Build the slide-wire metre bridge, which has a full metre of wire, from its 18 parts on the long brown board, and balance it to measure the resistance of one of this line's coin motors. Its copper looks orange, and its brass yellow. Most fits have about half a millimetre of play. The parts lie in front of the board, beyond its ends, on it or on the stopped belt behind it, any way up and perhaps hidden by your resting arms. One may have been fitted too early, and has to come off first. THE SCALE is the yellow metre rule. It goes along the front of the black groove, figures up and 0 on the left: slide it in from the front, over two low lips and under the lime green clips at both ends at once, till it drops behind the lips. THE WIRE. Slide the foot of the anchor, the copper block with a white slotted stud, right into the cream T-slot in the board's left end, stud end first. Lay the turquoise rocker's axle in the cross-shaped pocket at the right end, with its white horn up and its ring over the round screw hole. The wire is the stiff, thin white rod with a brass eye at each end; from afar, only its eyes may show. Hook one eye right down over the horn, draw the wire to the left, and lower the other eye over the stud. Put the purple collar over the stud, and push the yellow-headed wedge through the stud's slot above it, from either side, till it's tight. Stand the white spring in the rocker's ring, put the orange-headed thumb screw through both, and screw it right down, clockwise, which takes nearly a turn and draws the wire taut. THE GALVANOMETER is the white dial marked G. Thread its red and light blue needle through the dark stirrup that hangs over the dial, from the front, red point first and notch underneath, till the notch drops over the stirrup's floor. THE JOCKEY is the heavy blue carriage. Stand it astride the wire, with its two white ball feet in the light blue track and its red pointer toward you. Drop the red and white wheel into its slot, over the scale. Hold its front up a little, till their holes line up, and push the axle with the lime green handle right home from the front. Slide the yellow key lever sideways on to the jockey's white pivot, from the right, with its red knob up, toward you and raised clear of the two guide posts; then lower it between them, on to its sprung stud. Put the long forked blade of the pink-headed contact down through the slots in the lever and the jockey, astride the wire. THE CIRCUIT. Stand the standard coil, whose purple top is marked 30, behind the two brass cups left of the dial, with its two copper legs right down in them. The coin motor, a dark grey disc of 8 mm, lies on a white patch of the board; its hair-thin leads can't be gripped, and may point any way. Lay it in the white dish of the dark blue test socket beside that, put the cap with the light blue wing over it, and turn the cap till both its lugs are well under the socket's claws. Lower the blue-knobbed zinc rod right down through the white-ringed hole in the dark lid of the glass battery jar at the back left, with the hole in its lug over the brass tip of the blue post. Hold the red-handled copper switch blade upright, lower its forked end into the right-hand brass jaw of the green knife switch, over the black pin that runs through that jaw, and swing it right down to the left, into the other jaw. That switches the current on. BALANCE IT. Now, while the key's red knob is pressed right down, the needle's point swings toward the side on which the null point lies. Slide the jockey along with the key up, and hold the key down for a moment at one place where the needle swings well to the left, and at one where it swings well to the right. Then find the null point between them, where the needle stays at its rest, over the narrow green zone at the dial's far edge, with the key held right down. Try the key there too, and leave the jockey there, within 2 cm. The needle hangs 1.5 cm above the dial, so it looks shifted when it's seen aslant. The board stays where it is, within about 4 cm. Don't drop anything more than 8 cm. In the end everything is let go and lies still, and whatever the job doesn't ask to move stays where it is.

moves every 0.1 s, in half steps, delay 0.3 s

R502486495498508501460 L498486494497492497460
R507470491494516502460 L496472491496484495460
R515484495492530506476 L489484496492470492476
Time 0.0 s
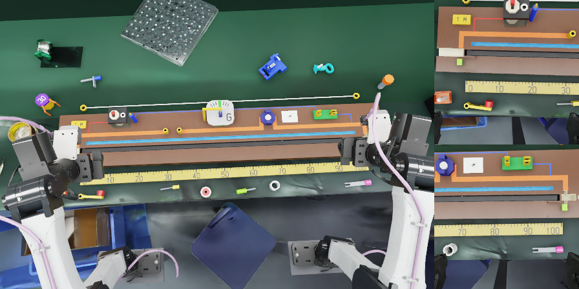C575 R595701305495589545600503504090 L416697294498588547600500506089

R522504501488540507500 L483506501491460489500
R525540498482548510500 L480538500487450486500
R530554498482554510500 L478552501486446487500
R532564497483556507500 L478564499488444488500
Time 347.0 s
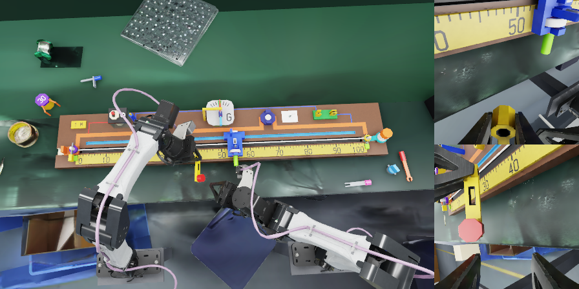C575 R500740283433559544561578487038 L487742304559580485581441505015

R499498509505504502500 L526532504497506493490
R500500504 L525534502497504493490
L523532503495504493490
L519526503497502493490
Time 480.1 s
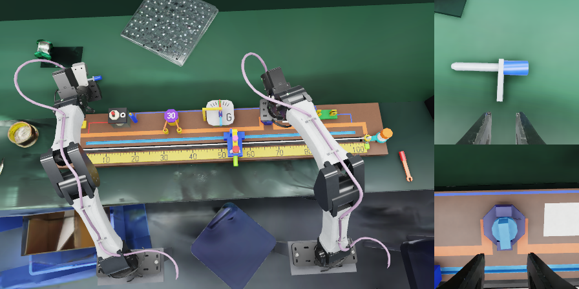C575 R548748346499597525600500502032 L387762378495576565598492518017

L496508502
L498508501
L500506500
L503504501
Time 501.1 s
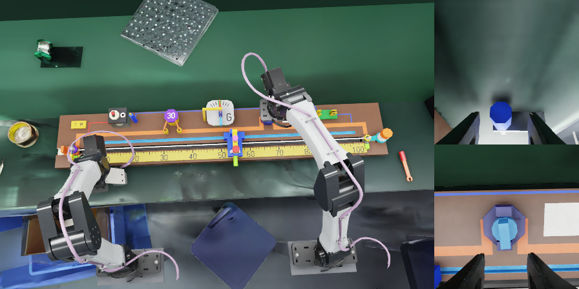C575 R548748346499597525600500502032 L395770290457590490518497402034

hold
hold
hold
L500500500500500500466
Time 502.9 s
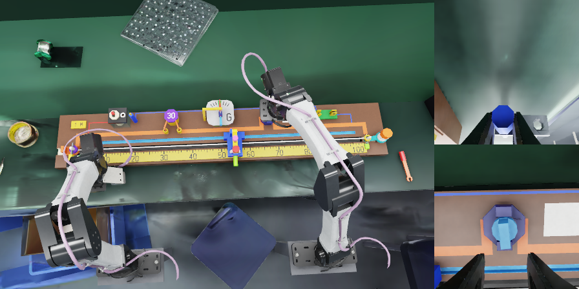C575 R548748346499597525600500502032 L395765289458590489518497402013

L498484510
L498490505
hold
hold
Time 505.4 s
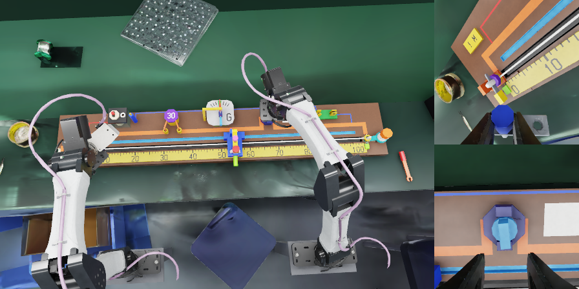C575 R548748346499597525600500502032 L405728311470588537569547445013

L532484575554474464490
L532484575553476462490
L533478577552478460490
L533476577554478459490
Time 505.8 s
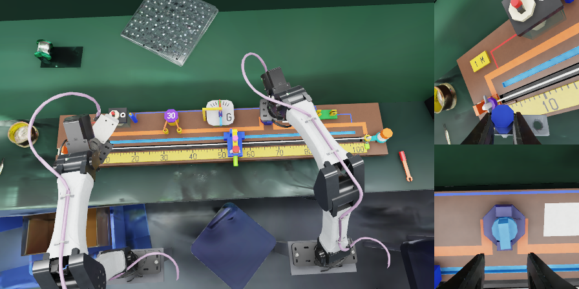C575 R548748346499597525600500502032 L409728318475583550581546464013

L534476579552480458490
L535480576551482456490
L534476579550484454490
L537480580547486453490
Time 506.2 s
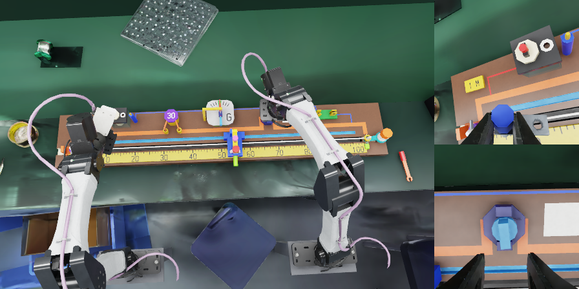C575 R548748346499597525600500502032 L412727326482575563591537483013

L539480579545488452490
L538476577543490453490
L531478561535494465490
L522498547528496473490
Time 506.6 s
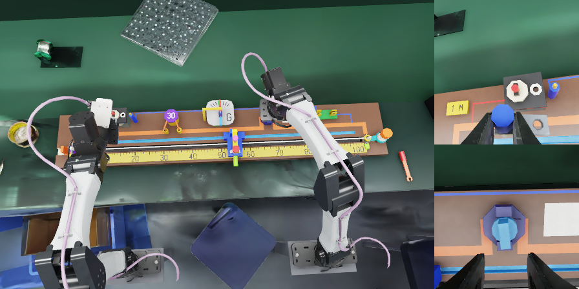C575 R548748346499597525600500502032 L416724334489564576598521497013

L517516534523498482490
L514530527518500486490
L513530525514502487490
L513520525515502489490
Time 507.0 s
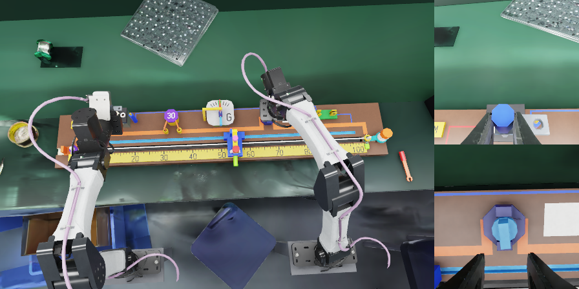C575 R548748346499597525600500502032 L419722341494556583600507503013

L510508524517502493490
L509510520515502494490
L508516518511502495490
L507520517509502496490
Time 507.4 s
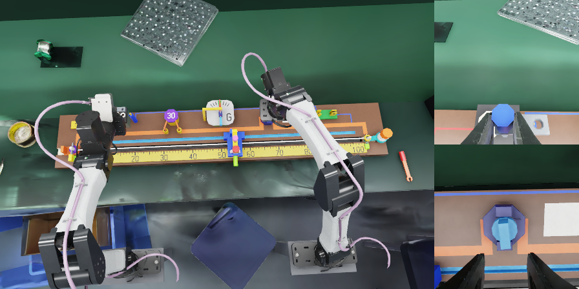C575 R548748346499597525600500502032 L420727342496554584600501504013

L506520515509502496490
L506514515509502496490
L506508515509502496490
L506504515510500498490
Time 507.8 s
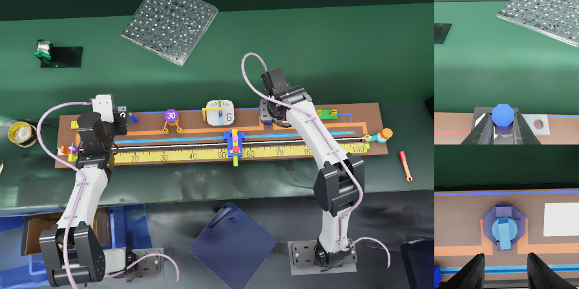C575 R548748346499597525600500502032 L420729343497552585600500504013

L506504513508500499490
L506506513507500497490
L505504511506500498490
L504498509506500499490
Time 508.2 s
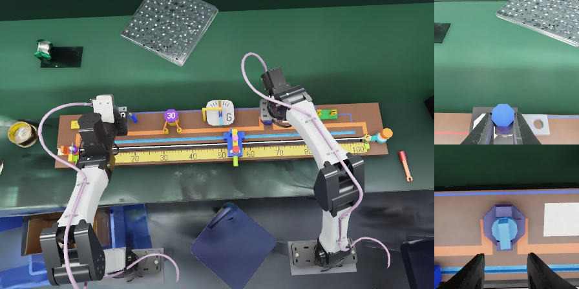C575 R548748346499597525600500502032 L420729343497552586600500504013

L505492507506502499490
L502492506
L501496502
hold
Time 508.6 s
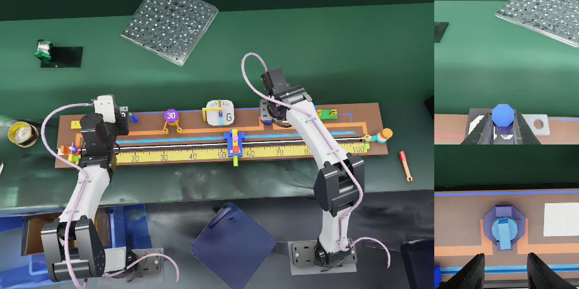C575 R548748346499597525600500502032 L421731344497551586600499504013

hold
hold
hold
L499508498
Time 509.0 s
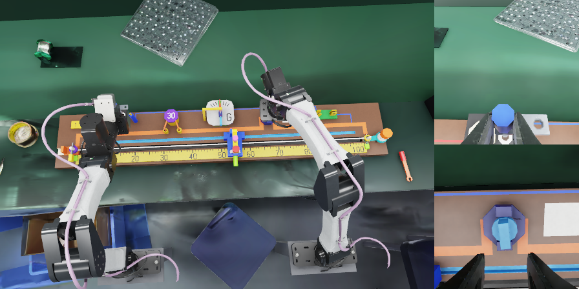C575 R548748346499597525600500502032 L421730344498549587600498503013

L501514497
L502514499
L500514500501502502490
L501510502
L501510502
L499508503
L499510503
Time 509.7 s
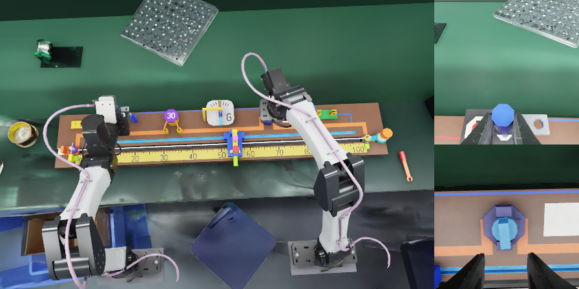C575 R548748346499597525600500502032 L421732344498550587600498503013

L500512500
L500512500
L500510500
L500510500
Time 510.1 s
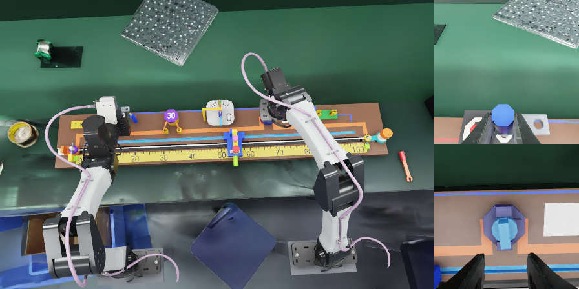C575 R548748346499597525600500502032 L421733344499548588600498503013

L500510500
L502510499
L502510499
L502508499
L502508499
L502508499
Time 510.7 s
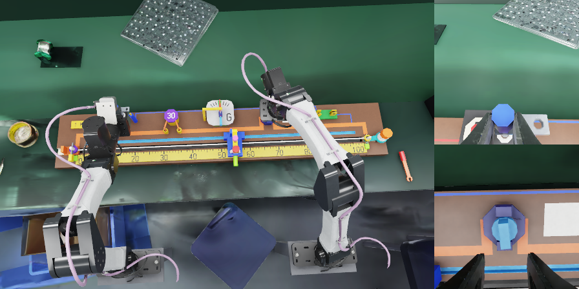C575 R548748346499597525600500502032 L421734344498548588600498503013

L502508499
L502508499
L500506500
L500506500
L500506500
L500506500
L500506500
L501504502
L501502506
L502502506
L505502502
L504504500
L506504498
L500504496
L497504493
L494504496
L492506497
L494506501
L497506503
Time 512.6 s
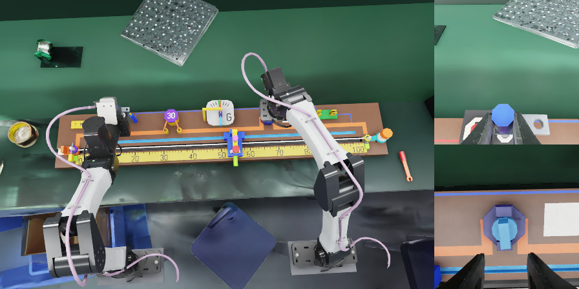C575 R548748346499597525600500502032 L421734344499548588600499502013

L500506504
L505506507
L506506504
L505506502
L501506502
L496508500
L496508500
L497508499
L497508499
L497508499
L497508499
L497508499
L497508499
L497508499
L497508499
L497508499
L497508499
L497508499
L497508499
L497502499
L497496499
L496488500
L496480500
L496472500
L496464502
L497464499
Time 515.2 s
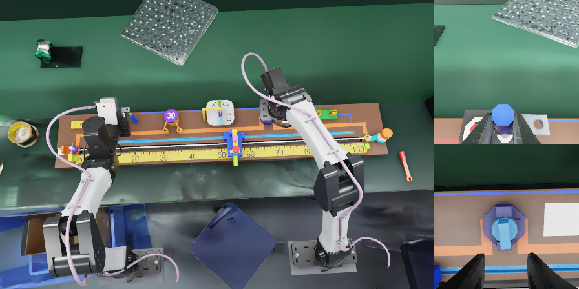C575 R548748346499597525600500502032 L421734344499548588600499502013

L497466499
L497468499
L497466497
L497466497
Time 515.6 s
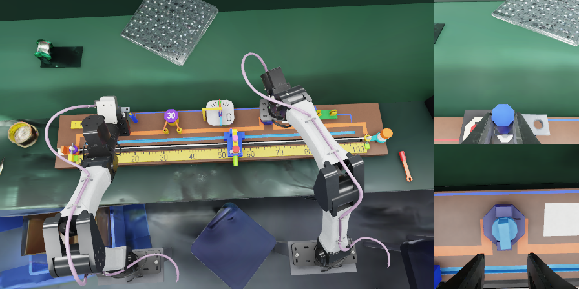C575 R548748346499597525600500502032 L421734344499549587600499502013

L497468499
L497468497
L497472499
L496478502
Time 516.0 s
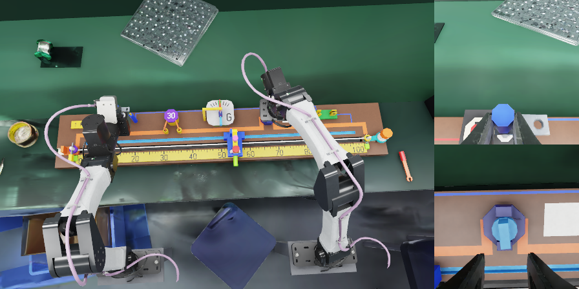C575 R548748346499597525600500502032 L421734344499550587600499502013

L498482505
L498488505
L498490505
L498492505
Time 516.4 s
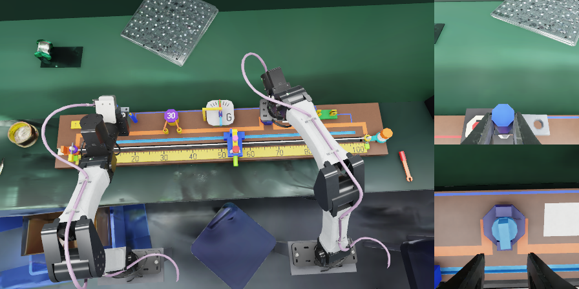C575 R548748346499597525600500502032 L422731344500551586600499501013

L498492505
L500492504
L500492504
L499494503
L499496503
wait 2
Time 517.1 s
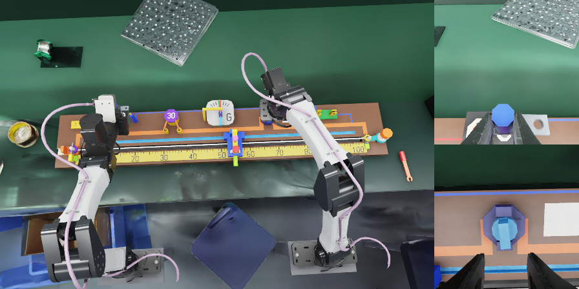C575 R548748346499597525600500502032 L422730344500550587600499501013

hold
L499508498
L502514499
L502516499
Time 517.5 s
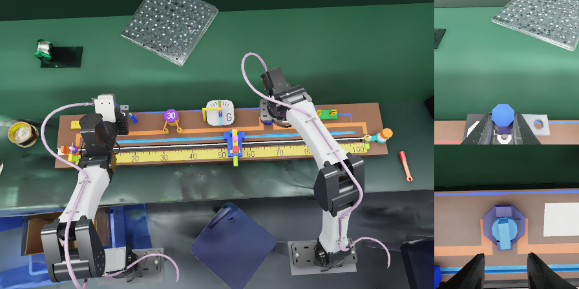C575 R548748346499597525600500502032 L422730344499549587600499501013

L501518497
L500522496
L499526494494498501490
L499526494494498501490
L501526493494500501490
